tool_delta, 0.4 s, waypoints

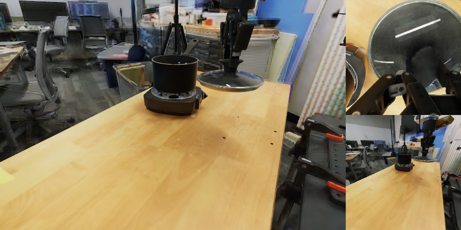R 145 106 510, 1 100 -3, 11 -3 -99, 37. Camera 331, 1 45 89, 100 -1 0

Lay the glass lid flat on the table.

R528539596504499486463
